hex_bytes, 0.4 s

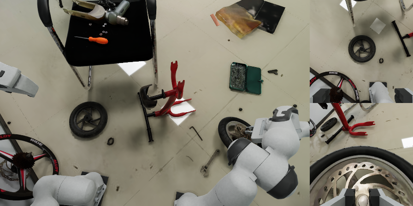R 572 1017 234, -71 69 14, 55 43 72, 16. L -502 550 271, 0 100 0, 98 0 -19, 78. Camera 1166, 0 92 38, 100 0 0

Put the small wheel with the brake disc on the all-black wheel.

8057FA7FF7DC7FC7FCDE4800800800800800800000
